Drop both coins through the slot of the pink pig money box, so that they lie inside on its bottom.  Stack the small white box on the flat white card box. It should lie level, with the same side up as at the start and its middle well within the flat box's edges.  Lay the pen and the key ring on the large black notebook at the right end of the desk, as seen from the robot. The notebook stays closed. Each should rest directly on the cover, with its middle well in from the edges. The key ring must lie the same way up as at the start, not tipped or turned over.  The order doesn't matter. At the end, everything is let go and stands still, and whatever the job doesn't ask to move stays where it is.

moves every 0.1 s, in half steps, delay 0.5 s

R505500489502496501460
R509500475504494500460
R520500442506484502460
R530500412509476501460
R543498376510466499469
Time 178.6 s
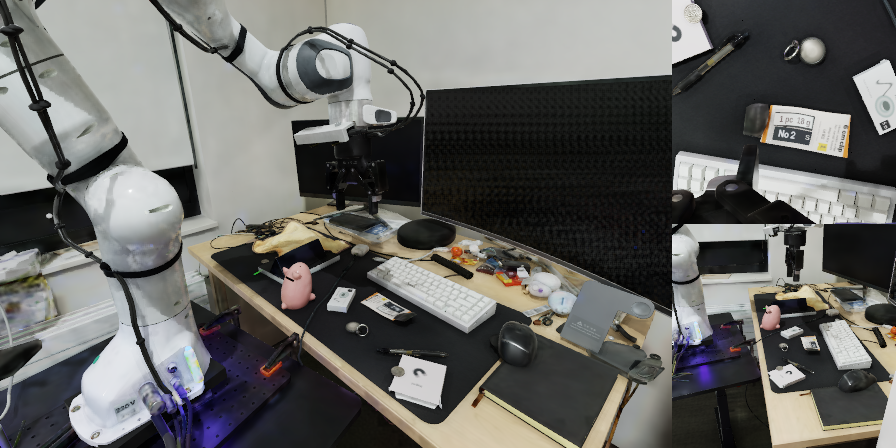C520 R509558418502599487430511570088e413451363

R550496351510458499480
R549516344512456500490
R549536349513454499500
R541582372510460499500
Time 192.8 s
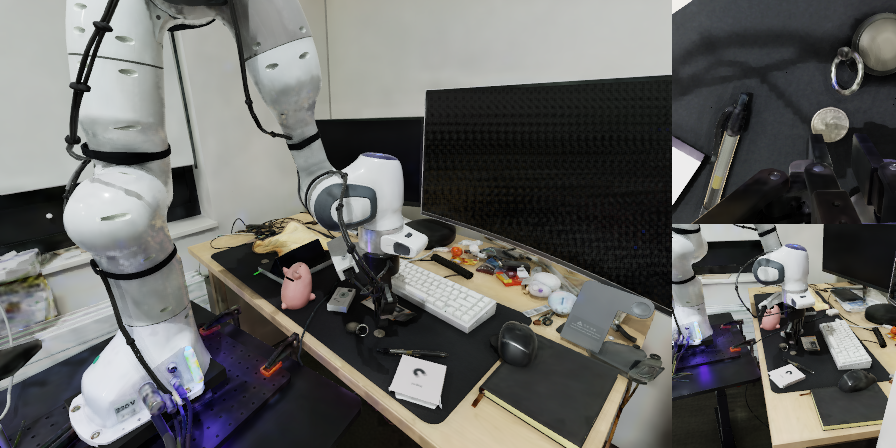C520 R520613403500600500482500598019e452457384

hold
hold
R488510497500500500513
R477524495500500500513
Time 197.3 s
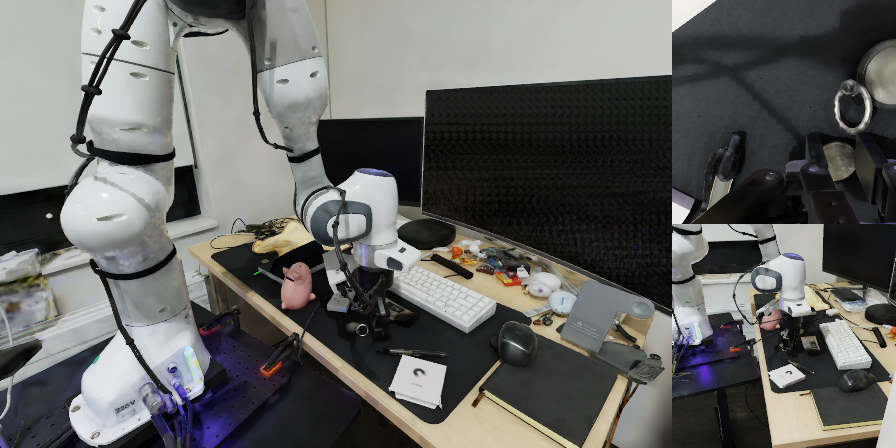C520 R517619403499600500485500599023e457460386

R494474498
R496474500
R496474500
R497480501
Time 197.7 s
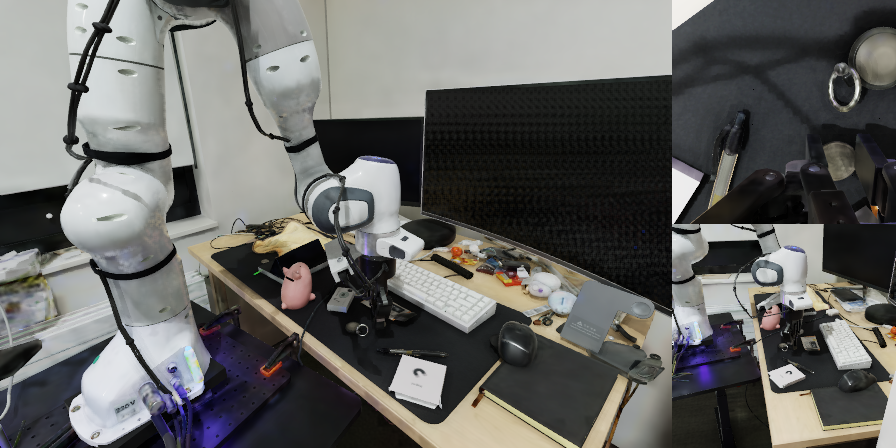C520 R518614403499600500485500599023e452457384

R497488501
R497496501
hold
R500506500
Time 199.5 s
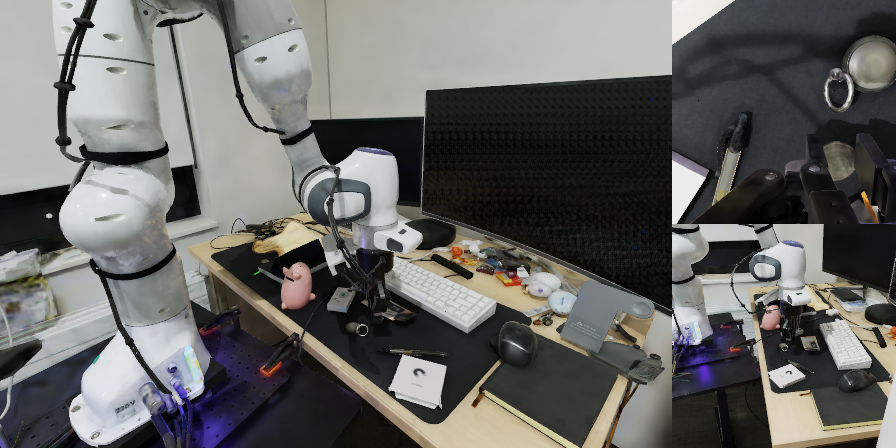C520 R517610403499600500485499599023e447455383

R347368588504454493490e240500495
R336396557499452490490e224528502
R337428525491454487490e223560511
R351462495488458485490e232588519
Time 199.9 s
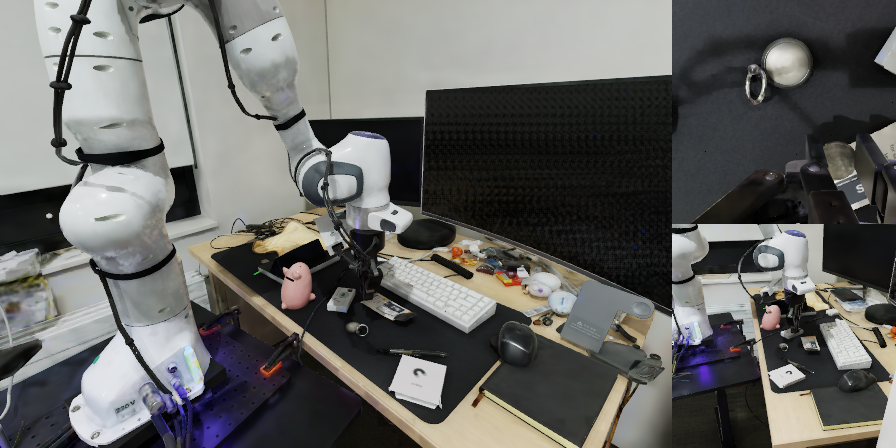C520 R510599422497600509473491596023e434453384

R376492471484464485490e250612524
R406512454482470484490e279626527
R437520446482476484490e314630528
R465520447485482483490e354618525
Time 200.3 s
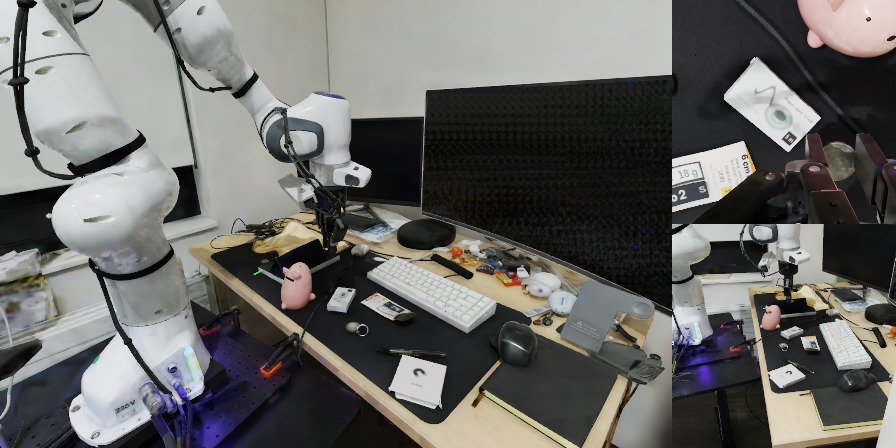C520 R486583441493599512450486585023e404453385

R487512456488490485490e394594518
R502502468493494488490e433566509
R510494478496498491490
R511492486499500494490
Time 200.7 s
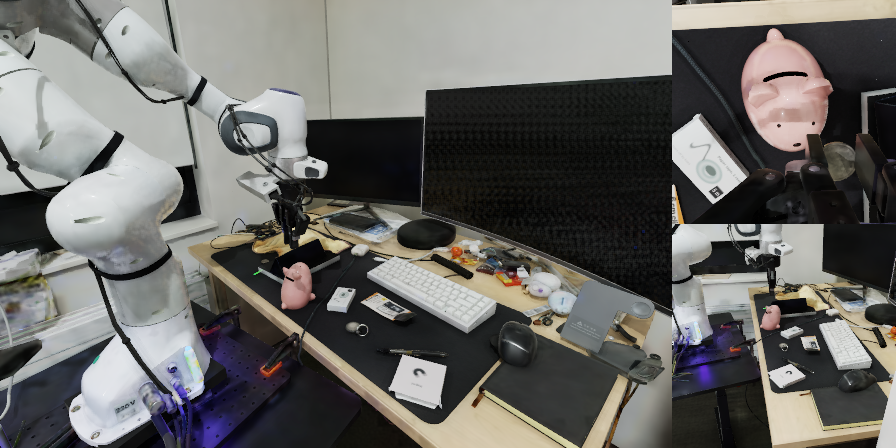C520 R466584440493600505435492575023e376464388

R511494490
R510494492
R509494494
R506494494
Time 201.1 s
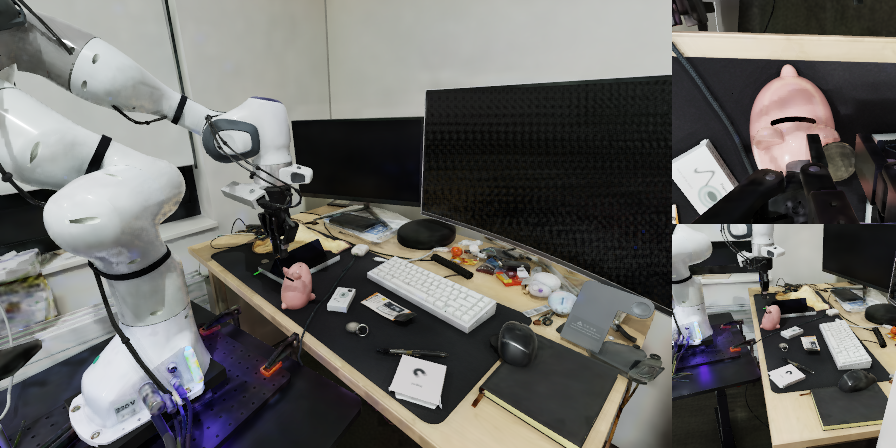C520 R463587436497600500431498572023e364474390

R505496496
R501498498
hold
hold
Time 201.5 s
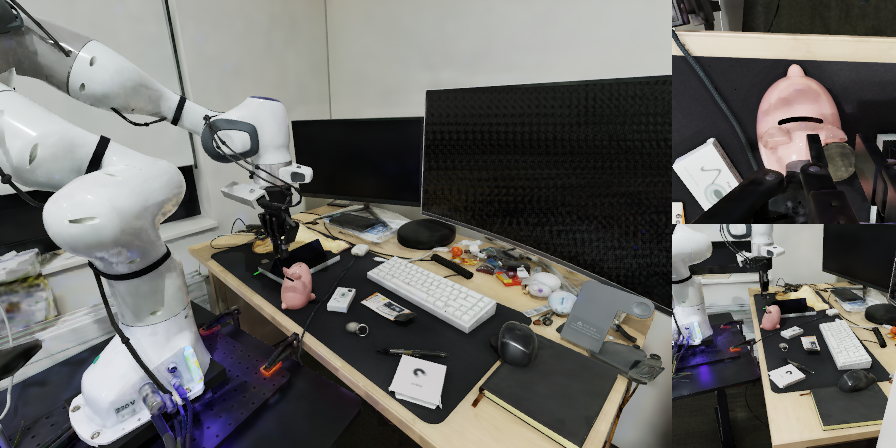C520 R464586435498600500431499572023e362476390

hold
hold
hold
R497522498e507494504
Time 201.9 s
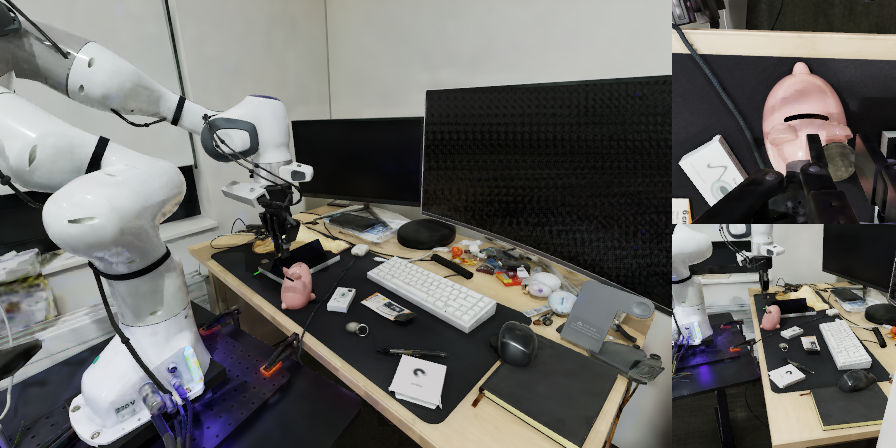C520 R464586435499600500431500572023e361477391

R492568486504500498490e519484515
R491604466505500496490e533474523
R496606455503500492490e539468525
R499574461e539466517
R502536482
R504514500
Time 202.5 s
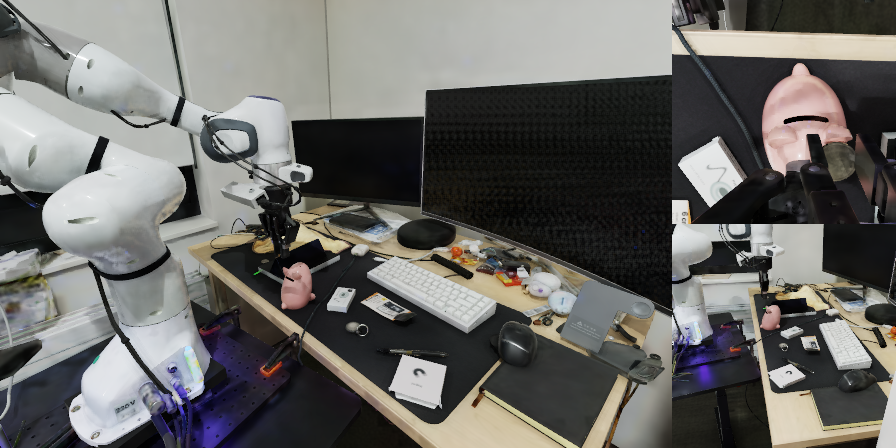C520 R464587435499600500431499572023e361477391

R506506509
R507504507
R506504506
R503504507
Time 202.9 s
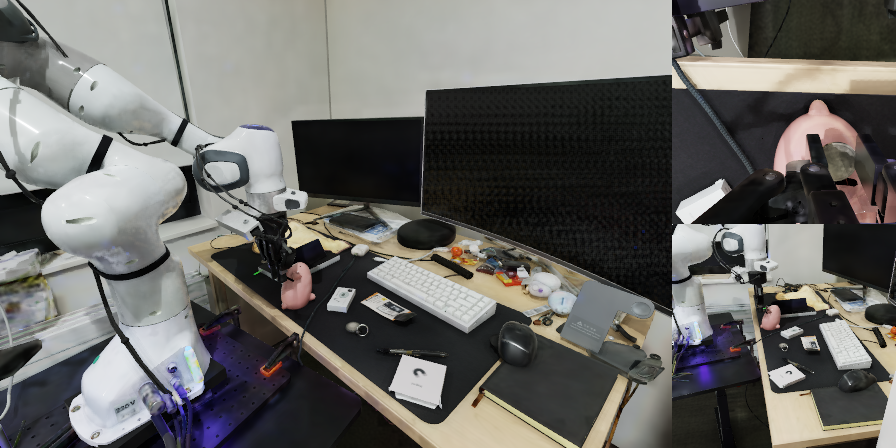C520 R462600429502600501431501572023e362477393

R501502506
R500502504
R501500506
R502498504
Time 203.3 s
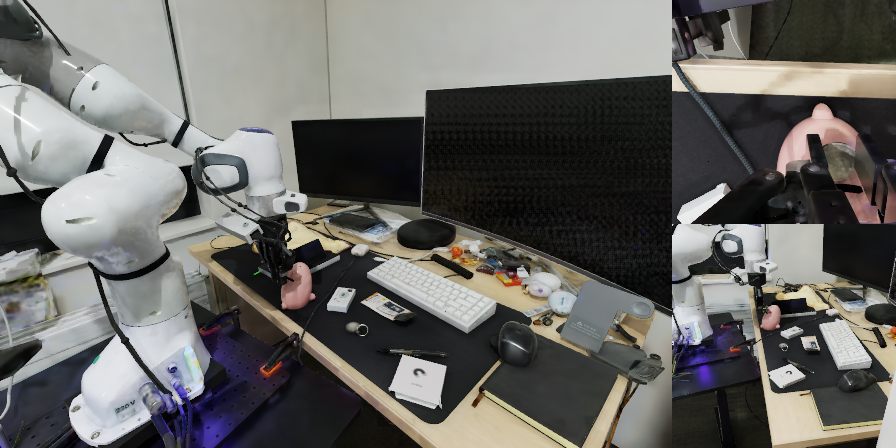C520 R463601428503600501431501572023e364475393

R501498503
R502498501
hold
hold
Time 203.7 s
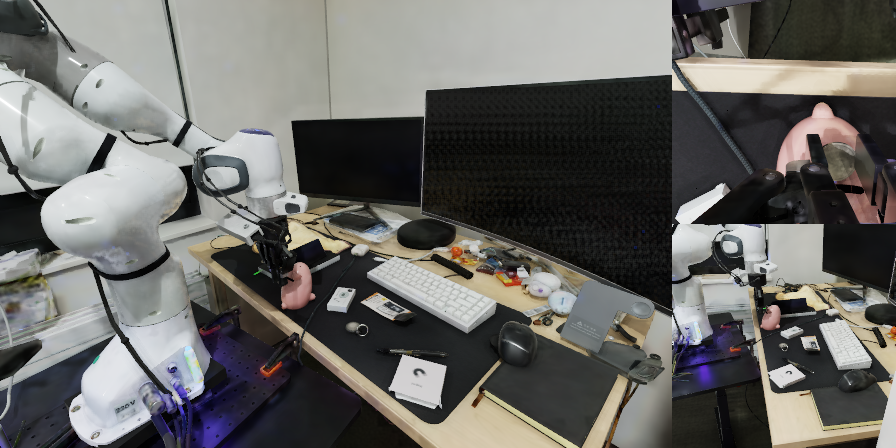C520 R462602429502600502431500572023e366473394

hold
hold
R503500499
R503500502
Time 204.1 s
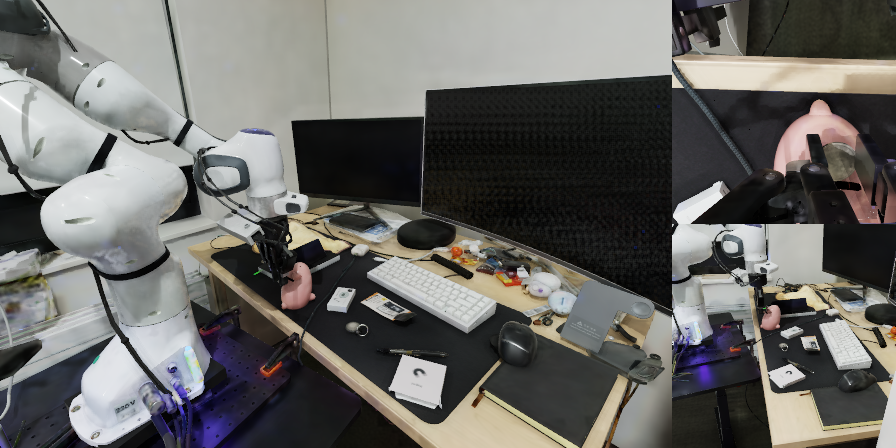C520 R463601429502600502431500572023e366473394

R505502503
R507502504
R507502504e496510517
R506500506e496510517
R506500506
R502500504
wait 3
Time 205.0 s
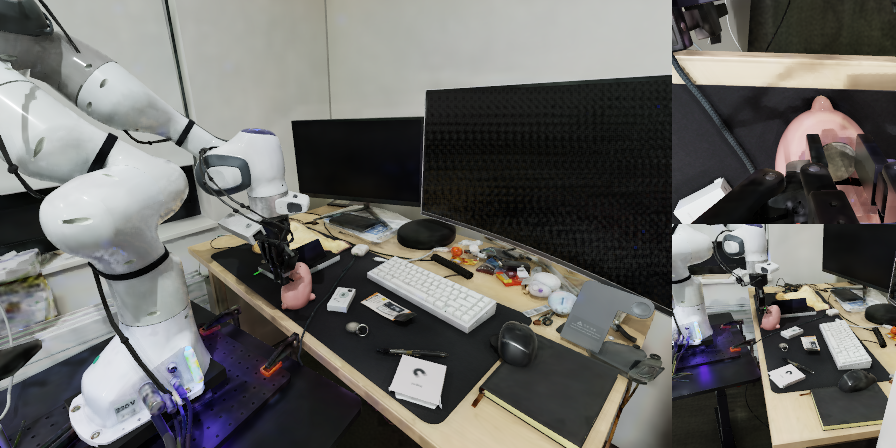C520 R463602430503600502431500572023e366473395

hold
hold
hold
hold
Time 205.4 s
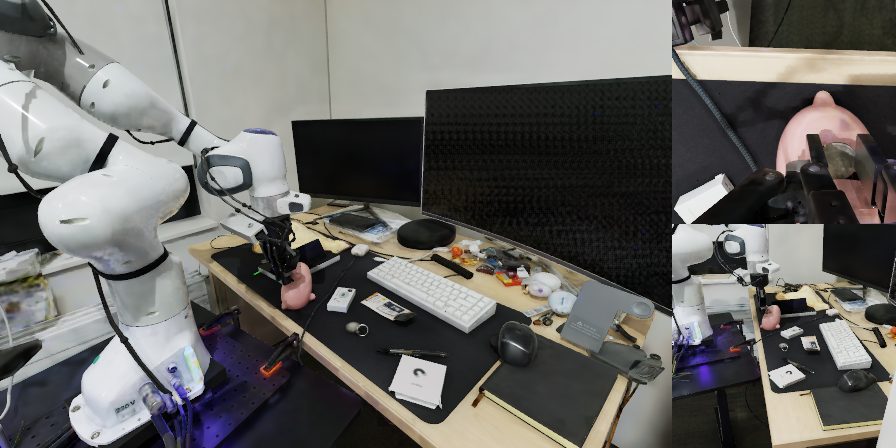C520 R464602430503600502431501572023e367474397

hold
hold
hold
hold
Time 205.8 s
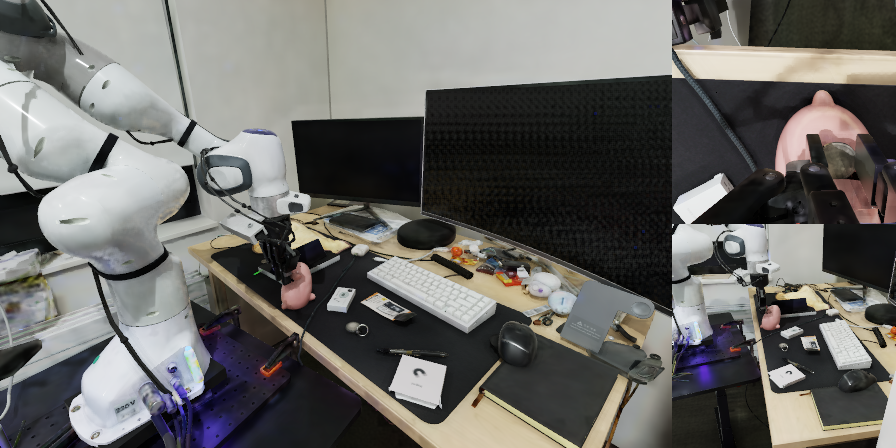C520 R464602430503600502431501572023e366474397

hold
R502500504
R504500505
R506500506
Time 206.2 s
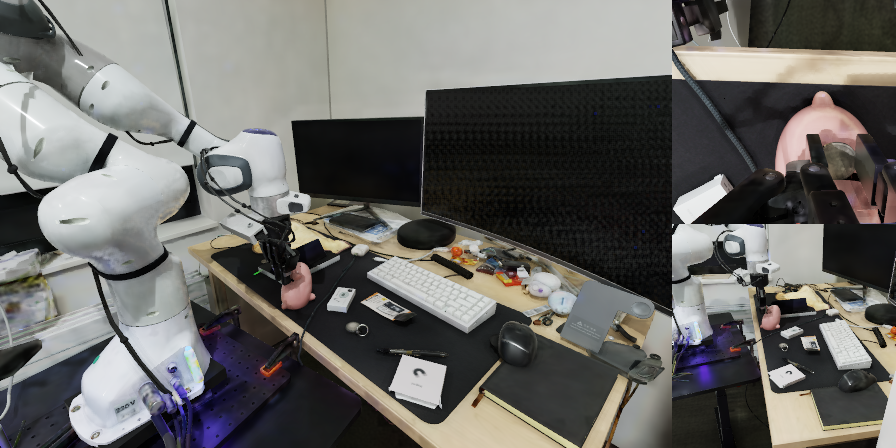C520 R464602430503600502431500572023e366474397

R506500506
R505500508
R505500508e500504514
R503500507e499506513
R504500505
R505500503
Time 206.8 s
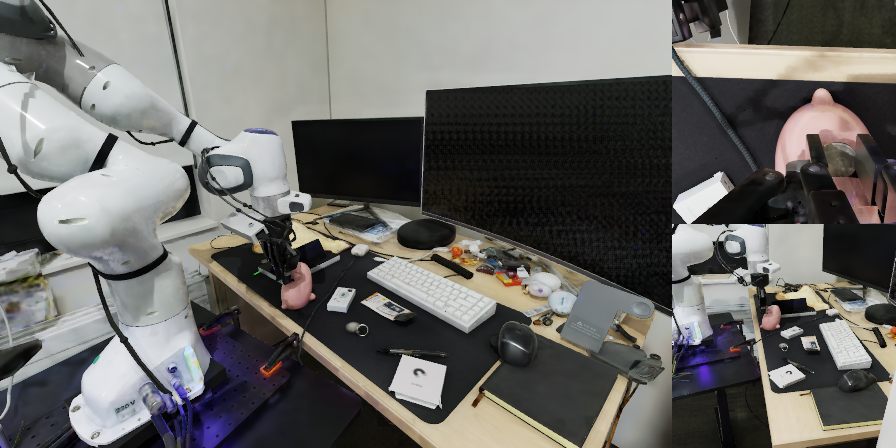C520 R465601431503600502431500572023e366475398

R503500502
hold
hold
hold
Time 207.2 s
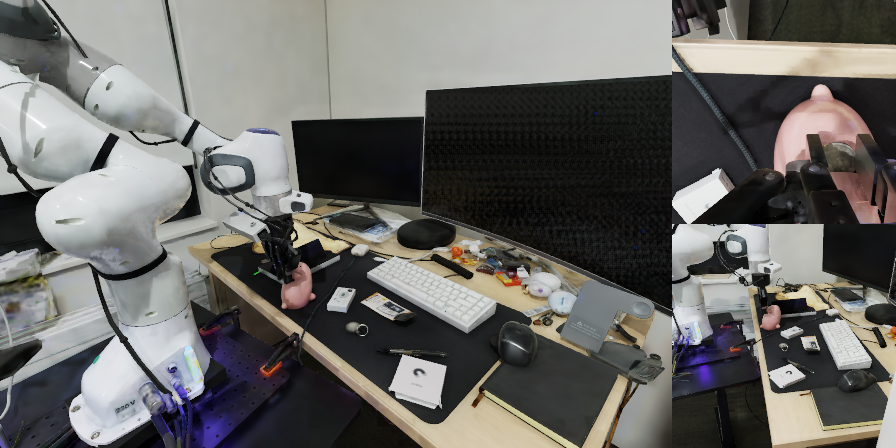C520 R465602432502600502431500572023e366475399

R499498502500500500514
R499498502500500500513
R497500498500496500513
R494502491500490500500
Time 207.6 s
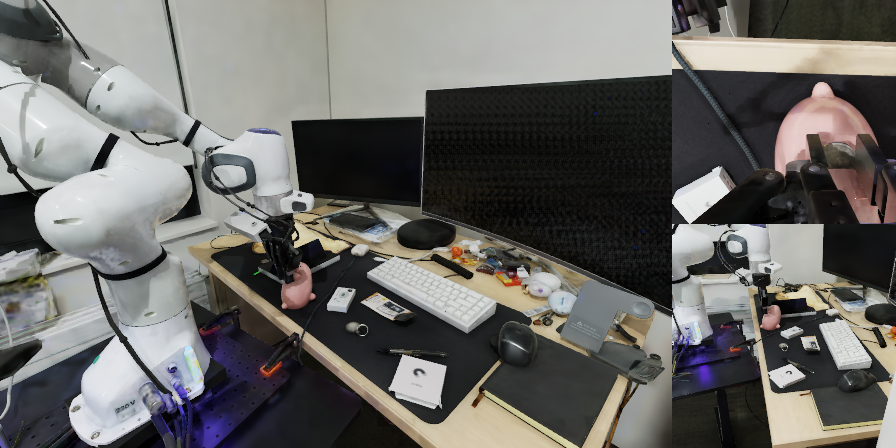C520 R465602432502600502431500572023e366475400

R486504484500492500500
R479506477e478512474
R473508471e471514467
R473506468
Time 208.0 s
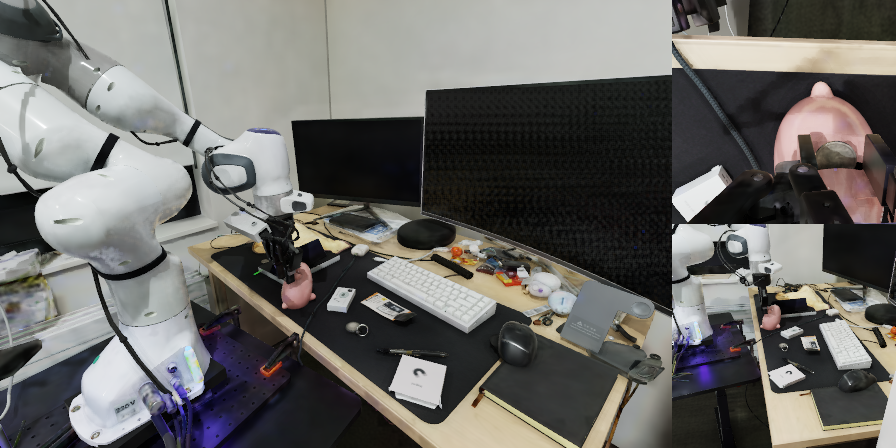C520 R466602432502600502431500572036e366475400

R479504473
R487502480
R493500488498498499472
R495498492500500500472
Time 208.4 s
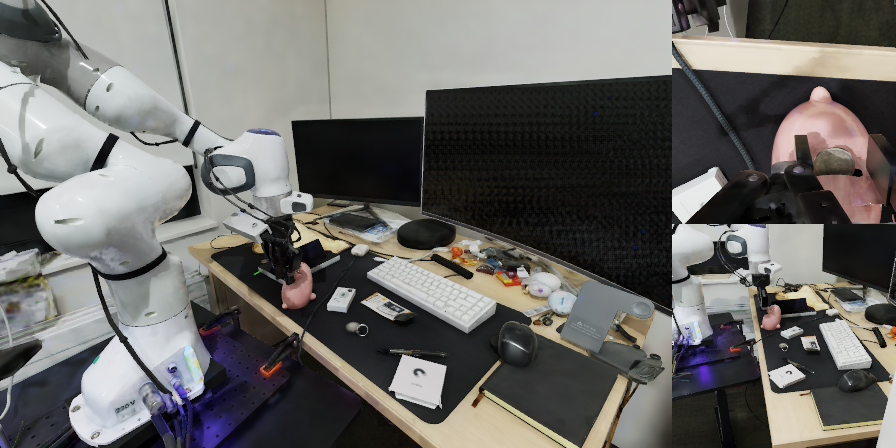C520 R464602431502600502429499570036e366476399

R499500497500500500476e490510501
R502500501500500500486e493510507
R508498505
R512498508
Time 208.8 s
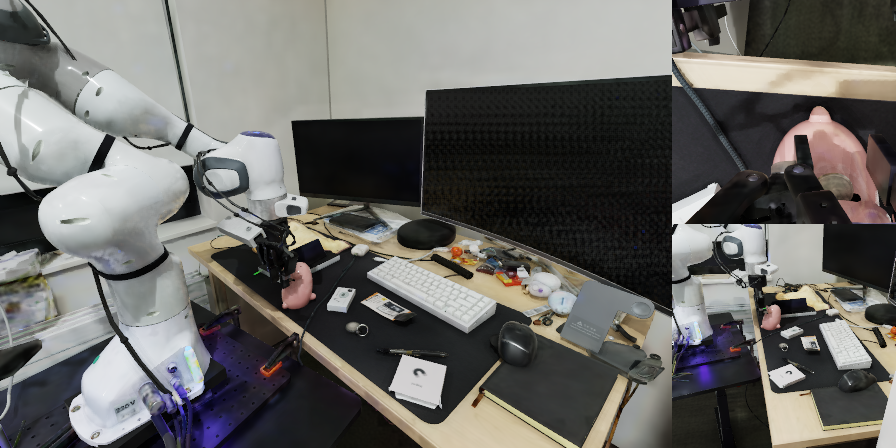C520 R462603429502600502428500569034e363477397

R512498510
R511500509
R508500505
R503502502
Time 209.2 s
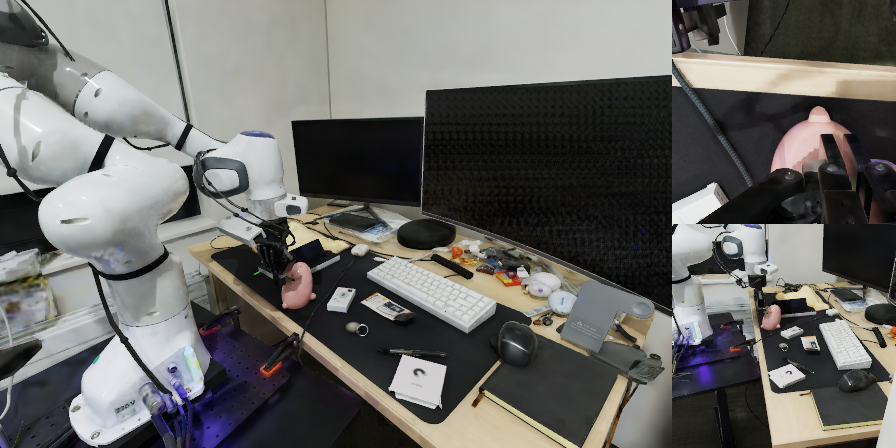C520 R462603429502600502428500569008e362478397

R499498497e493510503
R494496494e487512494
R493480493
R495466492
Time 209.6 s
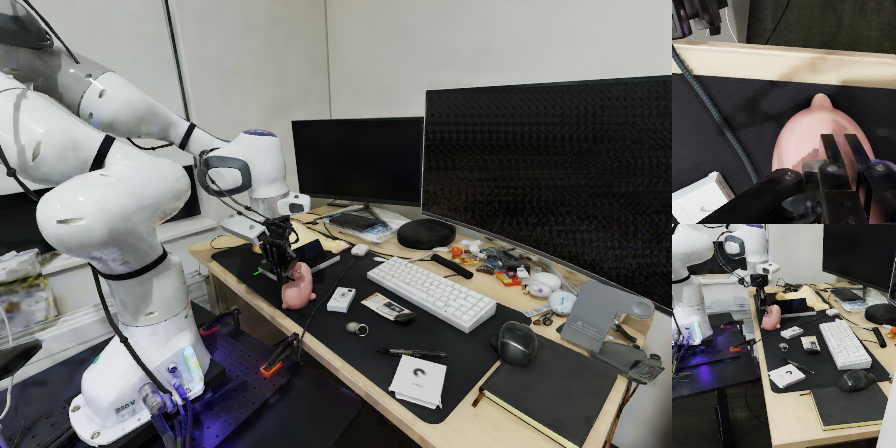C520 R464602431503600503428500569008e362479399

R500444496
R503426499
R507426504498502499525
R510430511498502499525e472528480
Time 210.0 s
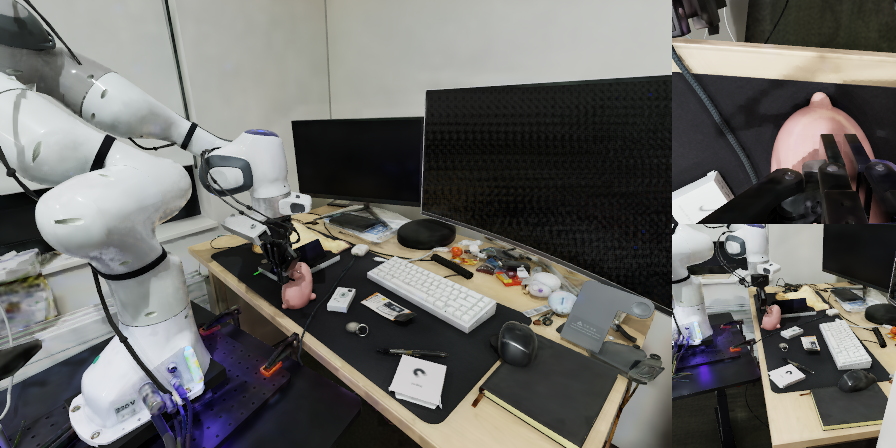C520 R464602431502600502428500569008e362480400

R510450511498504499521e481522493
R509464508498504499511
R507478500
R503486495497504501500
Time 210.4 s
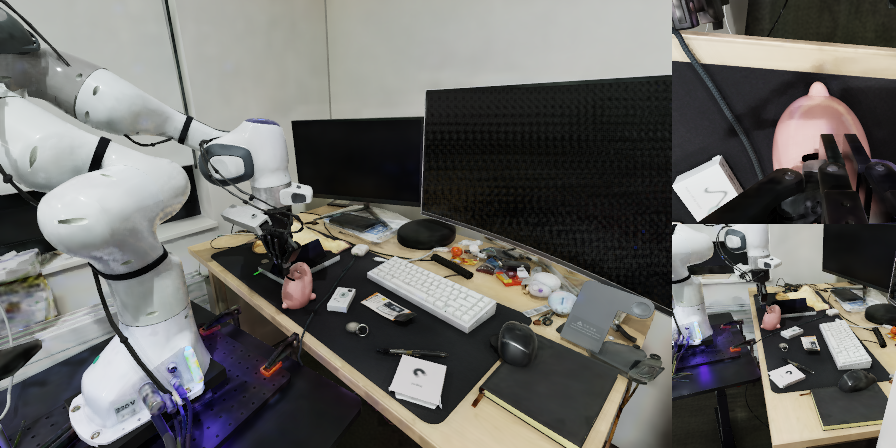C520 R465595431501600503427499568010e358483398

R502490494497506501500
R500492493496504502500
R500492493496504502500
R500492493
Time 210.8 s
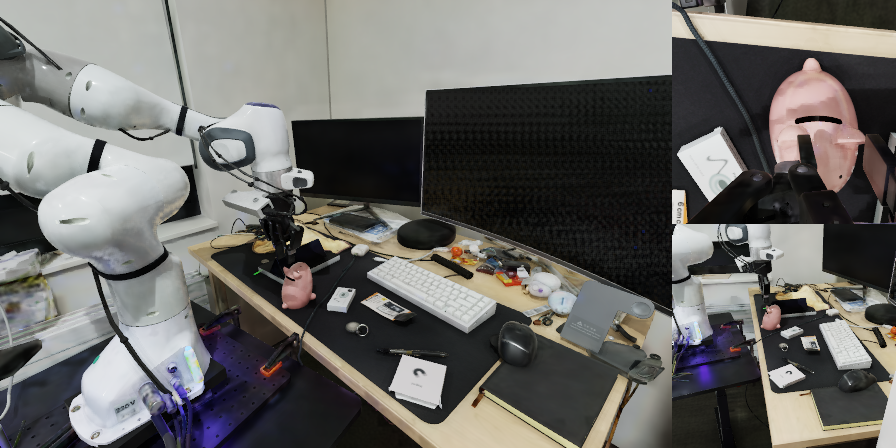C520 R466589434502600504426499568033e355486396

R499494497
R498496499
hold
hold
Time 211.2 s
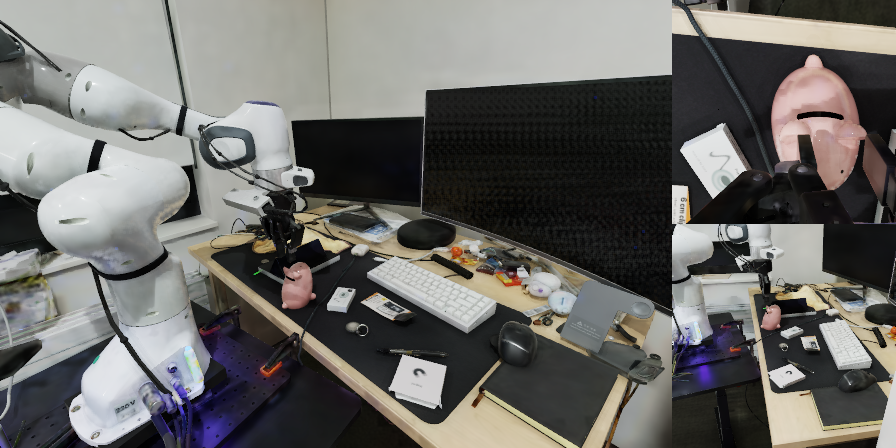C520 R467588434503600503426500568033e355487397

hold
hold
hold
hold
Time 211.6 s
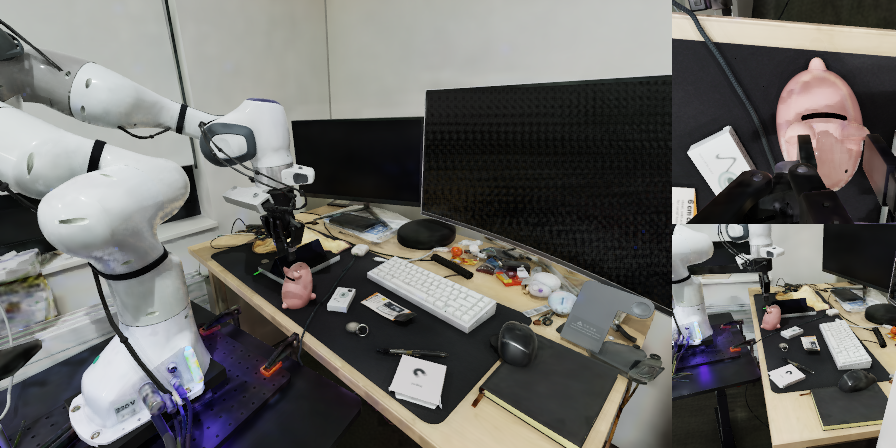C520 R467587433503600502428501569033e355487397

hold
hold
hold
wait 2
R498498506e500496493
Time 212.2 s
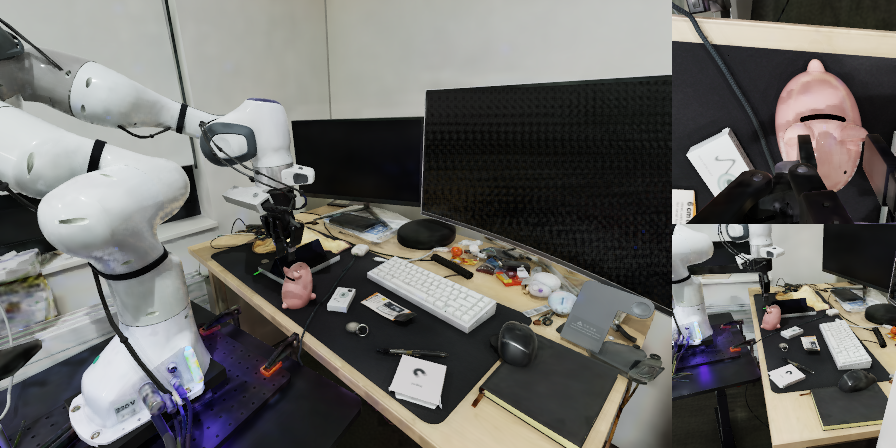C520 R467587433502600502428500569033e355486396

R488490523503498499500e505484477
R472478548505494503500e515462455
R451462578508492505500e529438428
R432448604511488509500e550416404
R417438620514488511500e575396389
R408432629515488514500e606384385
R405430631514488516500e639378394
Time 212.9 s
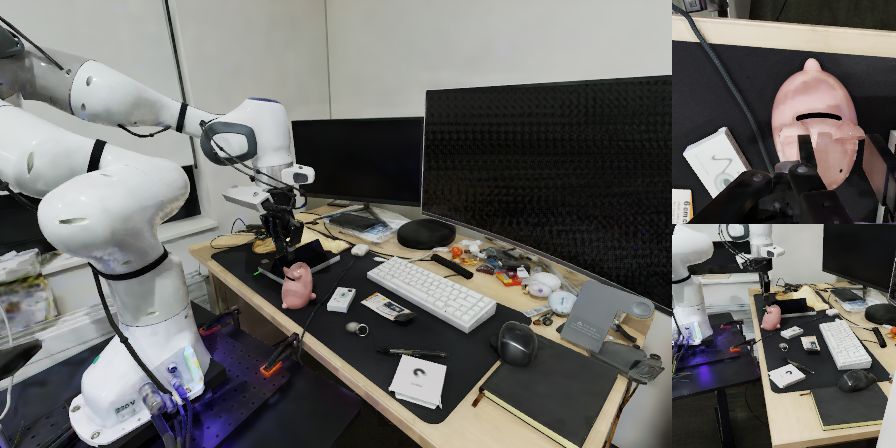C520 R466586434501600502427500569033e356485395

R405434631511492519500e669378413
R413446629509494520500e693384443
R421462628503498521500e708398478
R432486625500502519500e714414518
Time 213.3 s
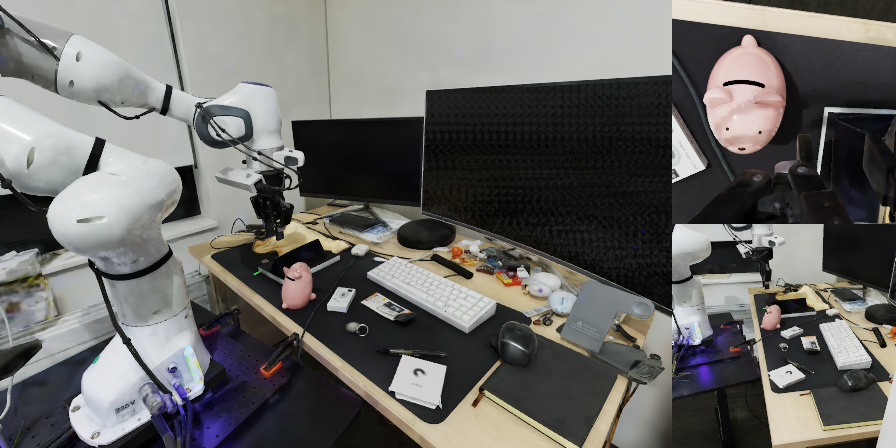C520 R457577448498600506424495565033e361476383

R442510624495504516500e706434556
R451536621491508511500e689456590
R458560618488508504500e662476618
R464578612487510499500e631494633
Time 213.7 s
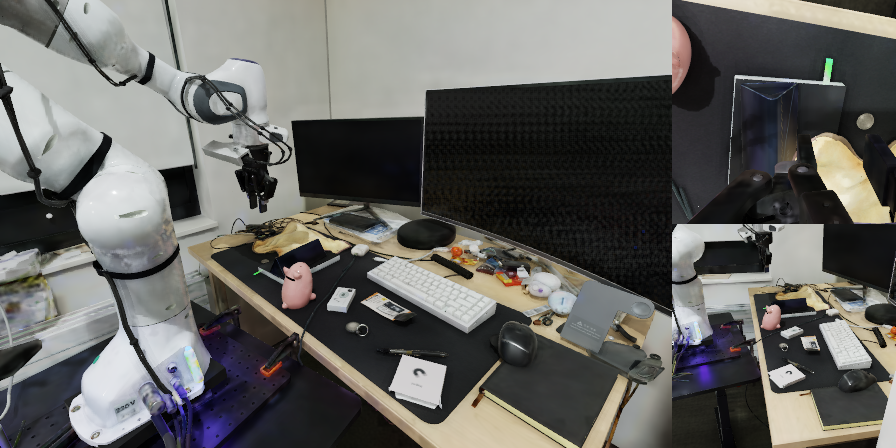C520 R445565465492599511422487561033e380461369

R469590604487510494500e598510641
R473592594488508490500e567520637
R476586582490506486500e539526625
R478574571494504484500e521526606
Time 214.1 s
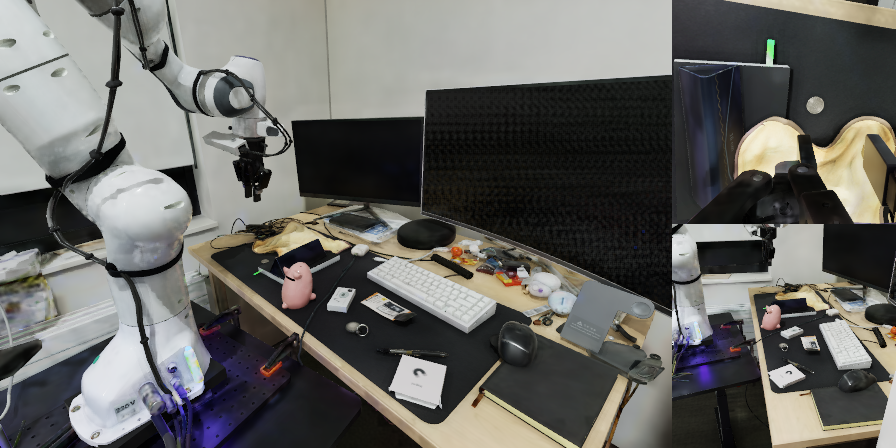C520 R438564481488599509424485563033e407452372

R480558558497502486500e507524583
R479538544499502490500e498518556
R479518529e495510530
R482502521
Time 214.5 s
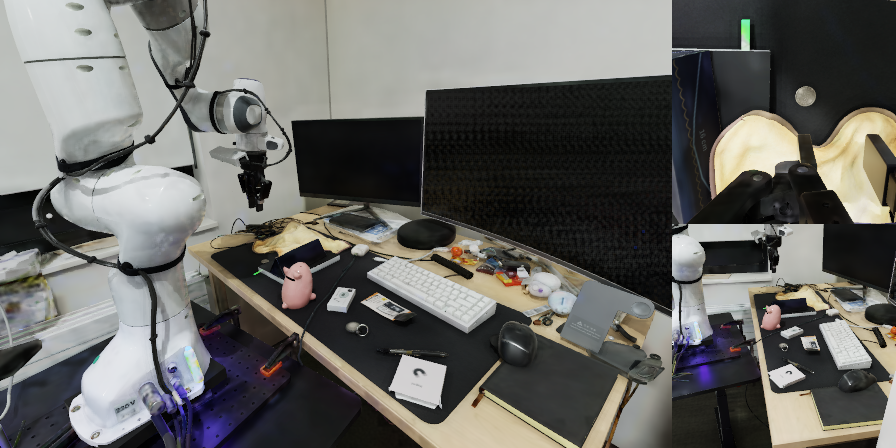C520 R436576493492600502427493568033e422452389

R483494515
R484492511
R481492507
R480494506
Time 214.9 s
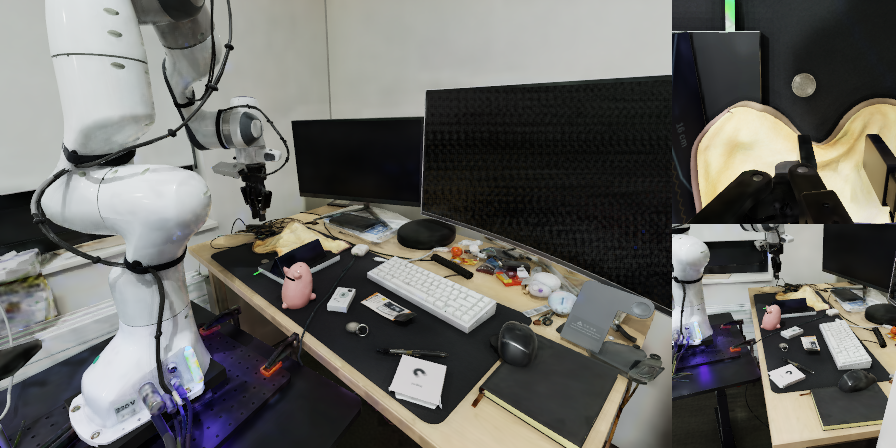C520 R436586500499600498428501570033e425455402

R482494505
R486496503
R494496501
R499496497
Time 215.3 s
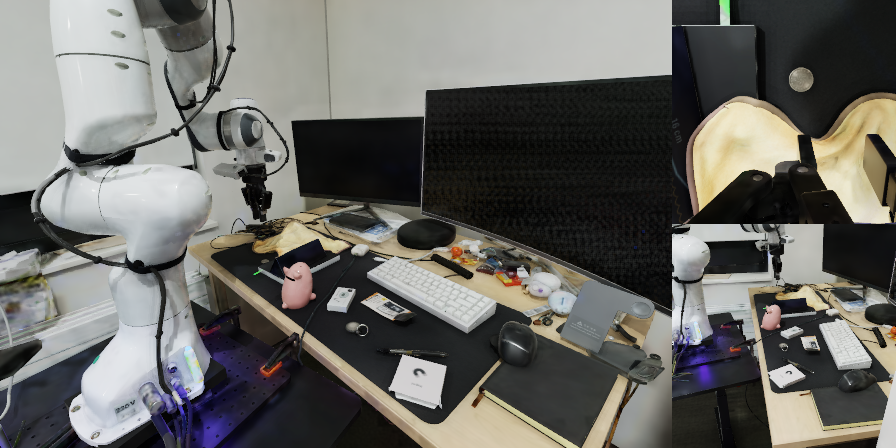C520 R436587501500600498429501570033e425455404

R502496497
R500496496
R499498497
R498498496
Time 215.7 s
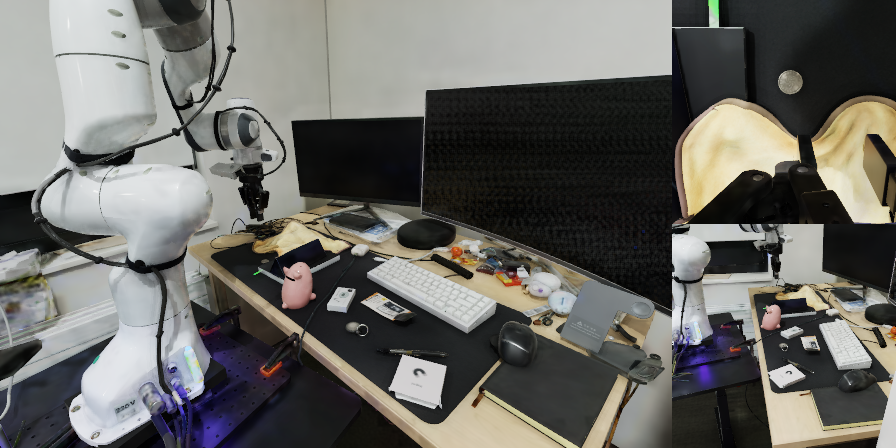C520 R433586502500600499428501569033e424455404

R498500496
R498500496
R498500496
R498502496
